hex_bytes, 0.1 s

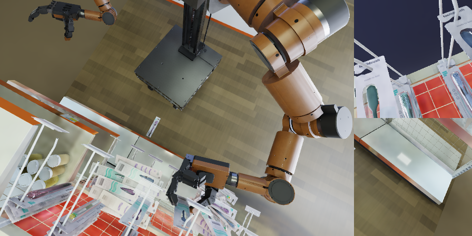R -716 885 693, -32 71 -63, 87 -5 -50, 150, tips -94 -46 167, -185 -207 114, -161 -231 111, -37 -90 44, -19 -109 35. L 23 584 -189, -40 -31 -86, -81 -33 49, 45, tips -92 74 148, -109 131 148, -75 137 148, -37 91 42, -19 109 35. Base. Head 24 29. Camera 1605, 0 98 18, 100 0 0

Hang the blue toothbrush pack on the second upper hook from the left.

8008008008008008000008008008008008008008008008008008008008008008007FD7FB8157F581B809B52800800800800800800800800800800800800800800800800800800800800
